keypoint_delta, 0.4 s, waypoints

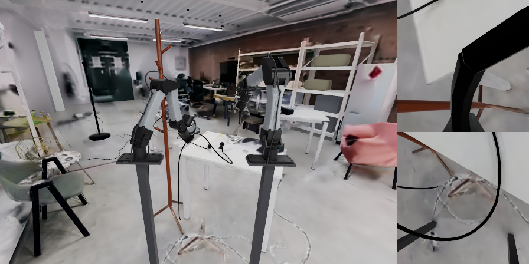R 233 299 1084, -27 91 31, 96 26 8, 97. L -69 468 1135, 16 67 72, 64 48 -60, 6. Camera 1407, 0 34 94, 100 0 0

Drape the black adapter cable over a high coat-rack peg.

R498497481505508496515493515 L478437511485503500496506494
